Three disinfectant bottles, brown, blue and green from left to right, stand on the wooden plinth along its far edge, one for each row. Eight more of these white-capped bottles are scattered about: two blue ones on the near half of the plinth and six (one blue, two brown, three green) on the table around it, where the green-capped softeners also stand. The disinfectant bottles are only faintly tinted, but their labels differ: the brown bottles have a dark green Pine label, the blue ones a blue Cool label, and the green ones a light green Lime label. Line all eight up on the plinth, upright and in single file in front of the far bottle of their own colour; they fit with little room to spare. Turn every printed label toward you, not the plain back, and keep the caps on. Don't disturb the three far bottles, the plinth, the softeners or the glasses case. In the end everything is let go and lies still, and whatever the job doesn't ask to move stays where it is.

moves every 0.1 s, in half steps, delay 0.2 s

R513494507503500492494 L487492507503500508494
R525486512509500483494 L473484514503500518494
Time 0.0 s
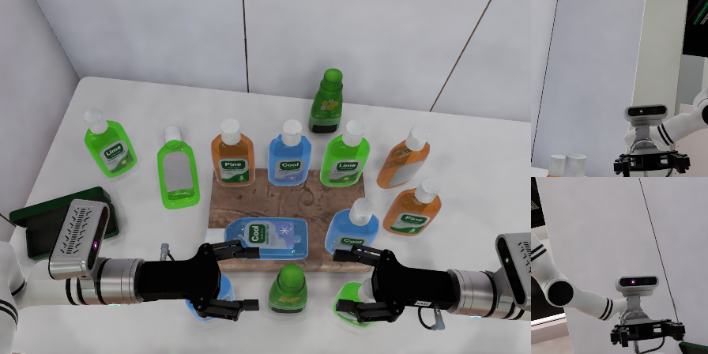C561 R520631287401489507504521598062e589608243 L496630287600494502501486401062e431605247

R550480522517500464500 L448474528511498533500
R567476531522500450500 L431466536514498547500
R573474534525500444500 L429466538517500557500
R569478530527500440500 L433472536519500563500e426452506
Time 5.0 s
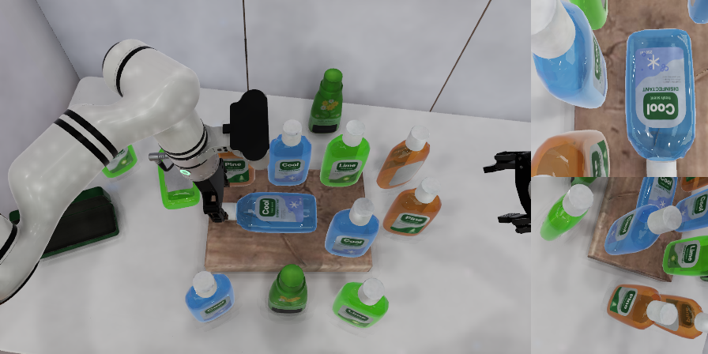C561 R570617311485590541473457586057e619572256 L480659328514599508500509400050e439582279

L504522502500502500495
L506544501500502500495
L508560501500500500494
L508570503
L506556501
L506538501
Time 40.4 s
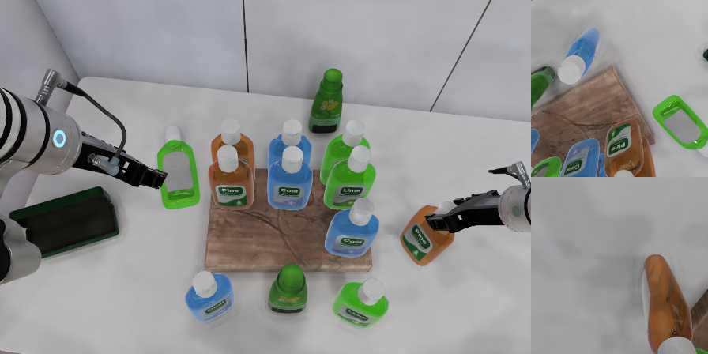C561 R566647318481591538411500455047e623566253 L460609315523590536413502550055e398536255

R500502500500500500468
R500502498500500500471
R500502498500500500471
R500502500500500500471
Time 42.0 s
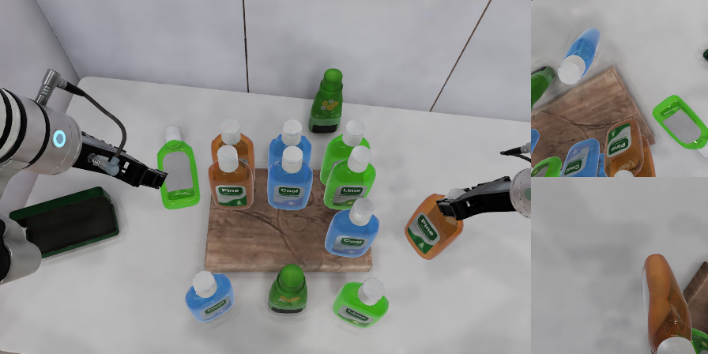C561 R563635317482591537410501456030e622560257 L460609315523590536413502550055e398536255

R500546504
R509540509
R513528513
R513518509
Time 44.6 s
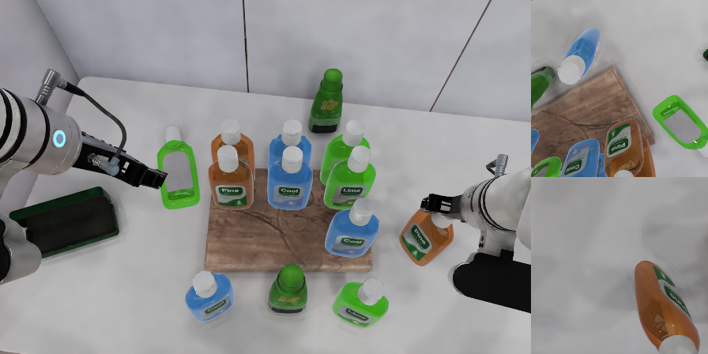C561 R566647318515592536407500538047e603575270 L460609315523590536413502550055e398536255

R496502498504524498500
R500502500502512500460
R498500500502502500460
R500500500502500500467
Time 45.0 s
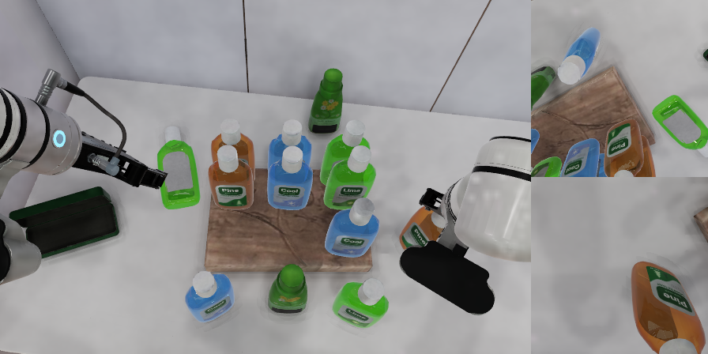C561 R566647317524591534418500557033e595578274 L460609315523590536413502550055e398536255

R502502500500500500471
R504502502500502500471
R504500502500502500471
hold
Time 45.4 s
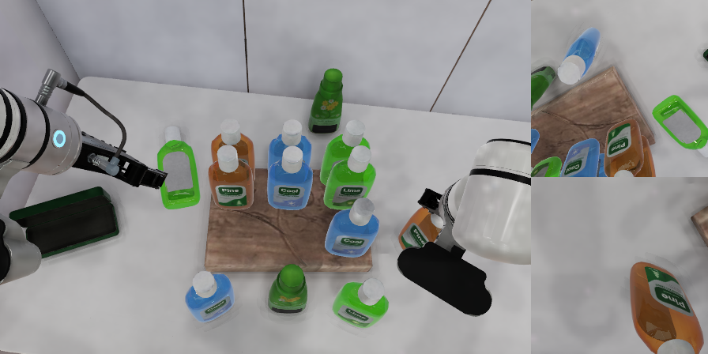C561 R566647317524591535418500557030e595578274 L460609315523590536413502550055e398536255

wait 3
R500478500
R500456500
R483414509502490500490
R471386514502484500490
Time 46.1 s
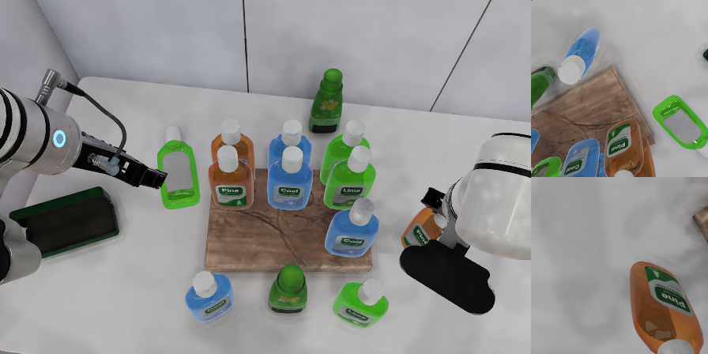C561 R566643317524591534418500558030e595575275 L460609315523590536413502550055e398536255

R457372520502478500490e479400538
R453372518502474498490e477388532
R444370523504472500490
R435374519502470500490
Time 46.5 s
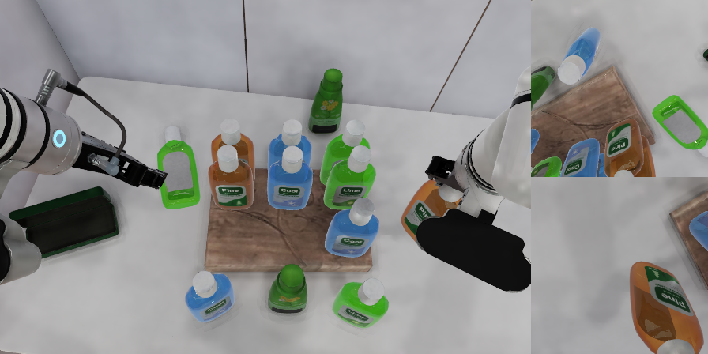C561 R559619319519591536411501545030e591560281 L460609315523590536413502550055e398536255

R421386515502466500490
R409394512502464500490e452400500
R396422503502462500490e450414496
R386440501504460502490
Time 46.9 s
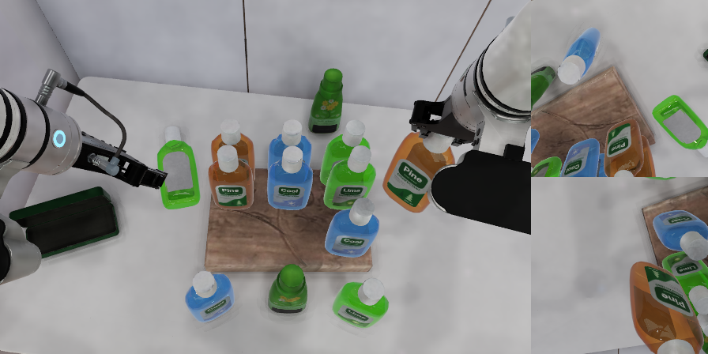C561 R544597322511591539403502523030e582544284 L460609315523590536413502550055e398536255

R377488492502458502490
R370522487502458502490
R378556484500460500490
R385572488500462500490
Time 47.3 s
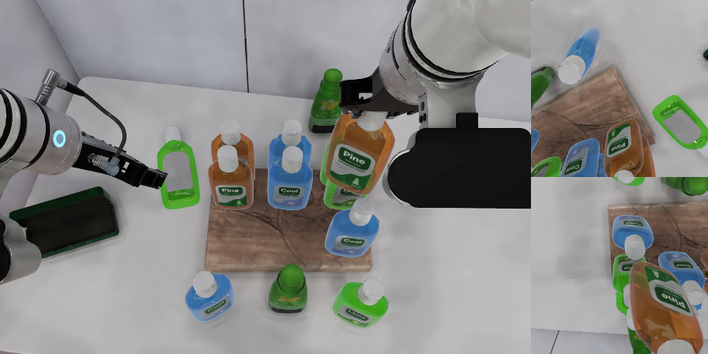C561 R520592321498591542400501494030e570537284 L460609315523590536413502550055e398536255

R395590489500466500490
R399596490500470500490
R409604494500472500490
R415606497500474502490
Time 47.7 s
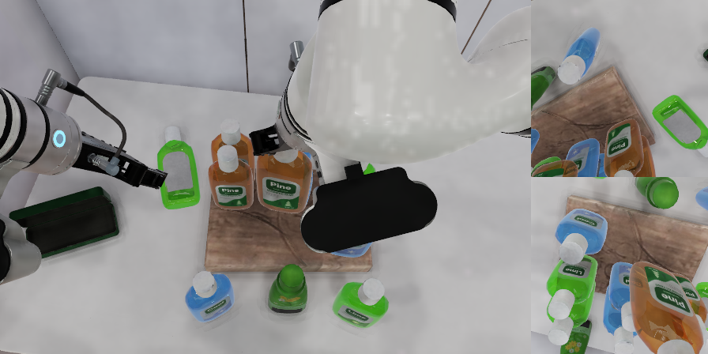C561 R499610320489591541405502470030e559546284 L460609315523590536413502550055e398536255

R434596497498478502490
R448584498500484500490
R466560503500490500490
R478542500500494502490
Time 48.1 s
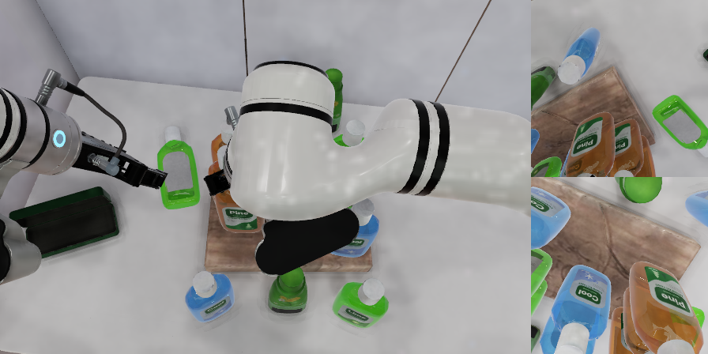C561 R486630321483591539410502456030e553556283 L460609315523590536413502550055e398536255

R490518503
R496506498
R494498499
R494498499
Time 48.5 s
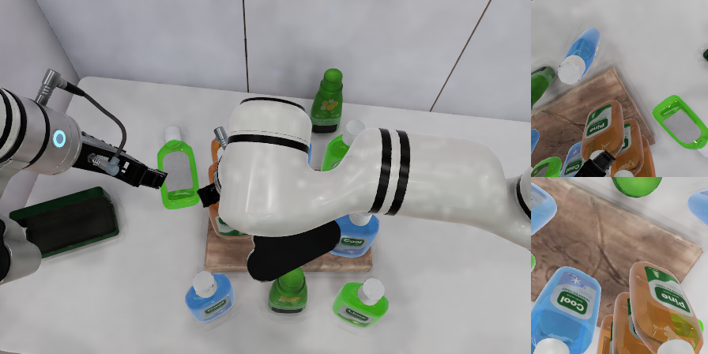C561 R484636321482591538411502454030e551560282 L460609315523590536413502550055e398536255

R494498499
R494498499
R496498498
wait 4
R499508510
R498516522
R501518516
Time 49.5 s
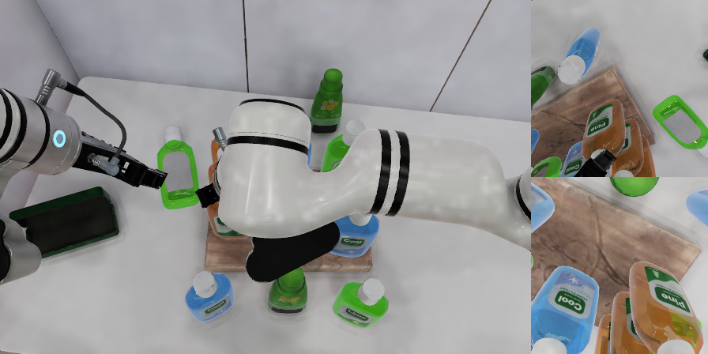C561 R483636322481590539411501454030e550561282 L460609315523590536413502550055e398536255

R502520504
R502514498498500500518
R504506500500500500518
R504502502500500500515
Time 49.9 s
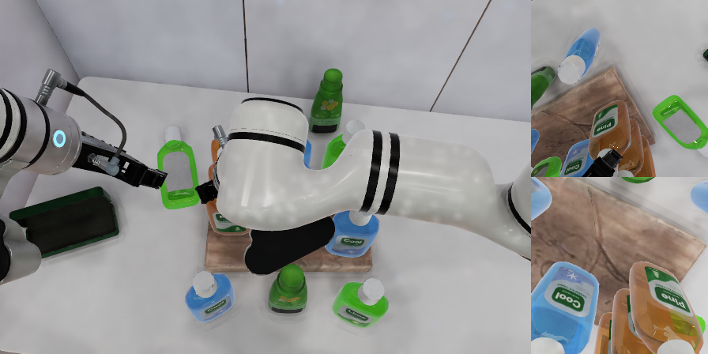C561 R483639324481590539411501454032e550562282 L460609315523590536413502550055e398536255

R506504501
R506504501
R506504500
R504504498
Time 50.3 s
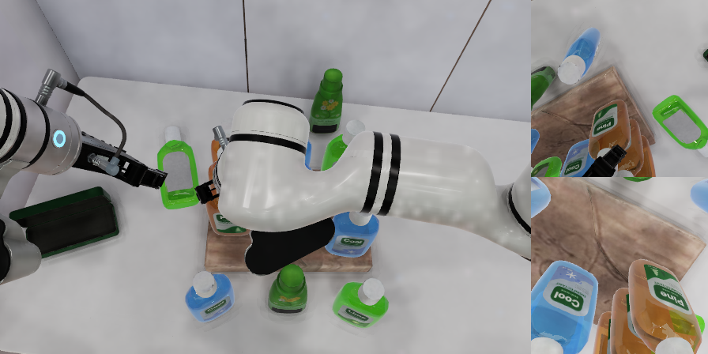C561 R483639324481590539411501454047e550562282 L460609315523590536413502550055e398536255

hold
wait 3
R500480500
R500460500
R506440501
